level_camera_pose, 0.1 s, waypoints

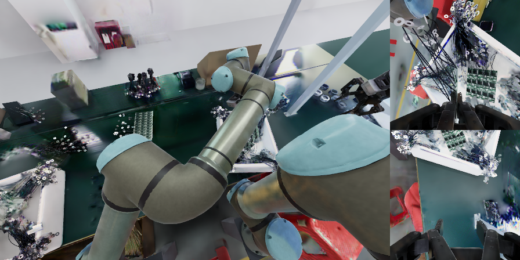R 600 440 385, -5 97 22, -24 -23 94, 58. L 261 557 380, 34 84 -42, -55 54 64, 3. Camera 779, 0 85 52, 100 0 0
R650610346495597522476477594058 L565639345534584458445554564003

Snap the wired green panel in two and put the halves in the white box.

R650610346495597523477477594057 L571640343533585459446552566000
